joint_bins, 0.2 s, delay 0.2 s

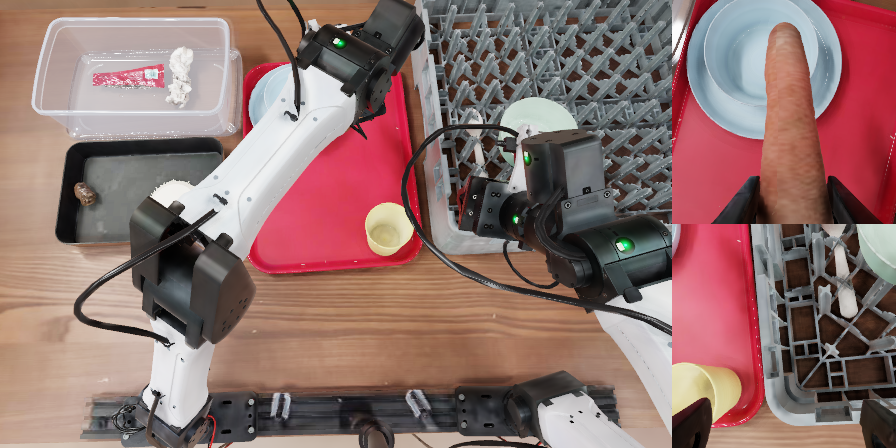R joints 16 64 56 -49 1 21, 279 -182 189, 53 11 -84, -8 -98 -18, 71. L joints -37 125 120 -68 -23 -48, 436 24 178, 45 14 -88, 29 -96 -1, 32. Camera 63 31 783, 30 -1 -95, -2 -100 0

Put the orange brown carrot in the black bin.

167 122 112 140 158 147 223 138 111 105 137 131 137 0
